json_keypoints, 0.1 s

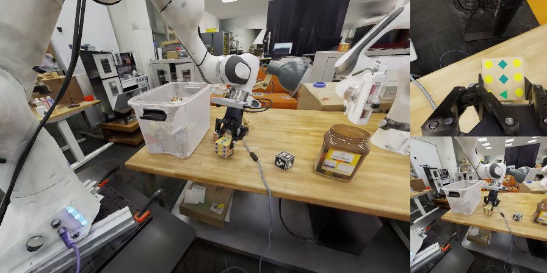R 490 -206 121, -44 7 -89, 12 99 2, 56. Camera -3 -472 476, 70 52 -49, 57 -82 -6
{"arm": {"points": [543.6, -214.2, 228.7, 485.8, -243.3, 120.8, 495.0, -168.2, 122.2]}}

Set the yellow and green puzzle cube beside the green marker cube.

{"arm": {"points": [544.5, -215.2, 191.3, 490.6, -225.5, 83.1, 495.3, -190.0, 83.3]}}
